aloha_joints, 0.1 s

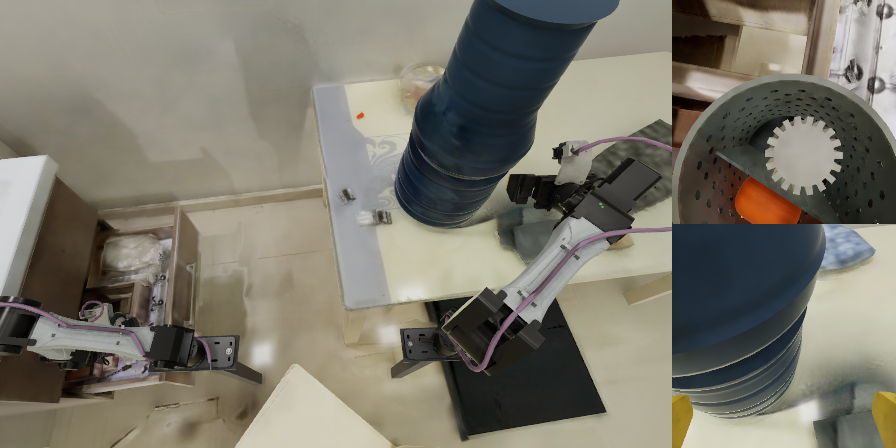R joints -51 69 75 -51 -41 -32, 276 -478 695, 85 -1 -53, -1 -100 0, 94. L joints 86 142 48 15 32 65, 107 619 206, 54 14 -83, 30 -95 4, 76. Camera -139 -33 1286, 48 -2 -88, -4 -100 0
[1.508, 2.475, 0.839, 0.268, 0.558, 1.127, 0.81, -0.883, 1.203, 1.316, -0.886, -0.710, -0.566, 1.00]

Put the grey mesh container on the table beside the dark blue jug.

[1.514, 2.310, 0.740, 0.220, 0.574, 1.143, 0.73, -0.883, 1.203, 1.316, -0.886, -0.710, -0.566, 1.00]
